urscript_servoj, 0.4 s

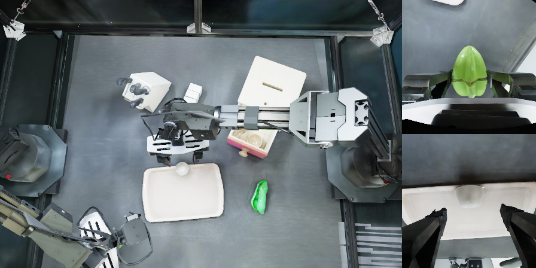R joints -7 36 -19 15 75 75, -5 34 62, -26 -3 -96, 9 -100 0, 58. L joints -38 6 27 -1 57 -64, -218 214 66, -1 1 -100, -90 -43 0, 49. Camera -141 -25 894, 25 1 -97, 2 -100 -1
servoj([-0.1172, 0.6295, -0.3309, 0.2651, 1.3177, 1.3062]) # right
rq_move(16) # right
servoj([-0.6713, 0.1047, 0.4635, -0.0187, 0.9901, -1.1237]) # left
rq_move(52) # left

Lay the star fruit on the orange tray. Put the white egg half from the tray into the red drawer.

servoj([-0.1371, 0.6567, -0.3479, 0.3140, 1.3224, 1.2618]) # right
rq_move(13) # right
rq_move(94) # left
